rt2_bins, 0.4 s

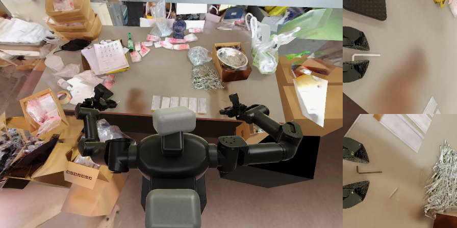R 457 -380 21, 54 24 -81, 41 -91 0, 35. L 531 445 14, 50 -50 -71, -71 -71 0, 17. Camera -192 -2 1231, 46 1 -89, -1 -100 -1

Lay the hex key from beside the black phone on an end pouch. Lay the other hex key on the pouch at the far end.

0 128 128 128 128 128 128 161 128 128 126 128 128 128 212
